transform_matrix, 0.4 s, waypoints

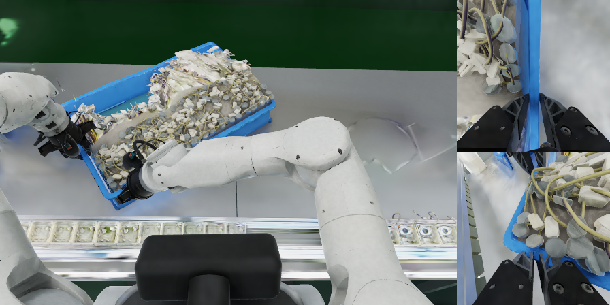R 363 242 72, 11 62 -78, 78 -54 -32, 0. L 479 382 94, 6 -7 -100, -57 81 -10, 17. Camera -5 -6 850, 55 -3 -84, -1 -100 3
right matrix: 0.612 0.782 0.114 0.363 0.570 -0.537 0.622 0.242 0.548 -0.315 -0.775 0.072; gripper: 0.000
left matrix: -0.817 -0.573 0.060 0.479 -0.576 0.814 -0.074 0.382 -0.006 -0.095 -0.995 0.094; gripper: 0.017

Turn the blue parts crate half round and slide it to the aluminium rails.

right matrix: 0.618 0.773 0.140 0.373 0.553 -0.554 0.622 0.254 0.559 -0.307 -0.770 0.076
left matrix: -0.814 -0.580 0.034 0.467 -0.580 0.814 0.008 0.423 -0.032 -0.013 -0.999 0.087; gripper: 0.013
